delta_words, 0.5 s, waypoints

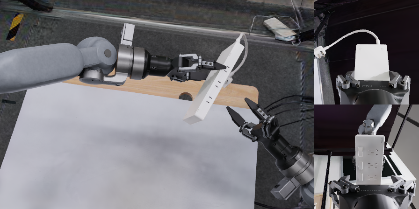R 186 794 342, -70 -28 65, 20 -96 -20, 102. L 145 773 414, 98 21 0, 21 -96 -20, 86. Camera 1130, 0 92 39, 100 0 0

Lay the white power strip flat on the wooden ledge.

R left 49 up 17 away 45 tipaway 0 L right 0 close 41
